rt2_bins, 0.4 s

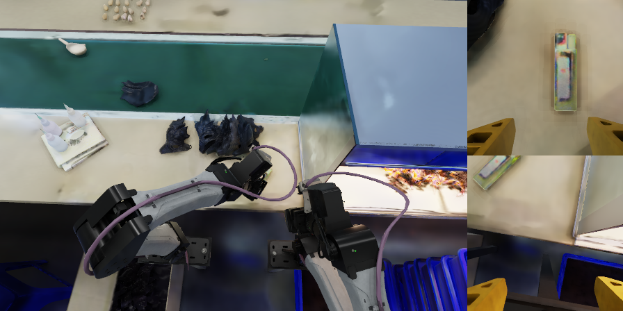R 98 -173 114, 47 7 -88, 19 -98 3, 63. L 207 -27 62, 42 -27 -87, -55 -84 -1, 53. Camera -82 13 810, 44 2 -90, 4 -100 0

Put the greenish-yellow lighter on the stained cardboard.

0 128 128 128 127 128 130 82 126 119 127 127 128 124 114
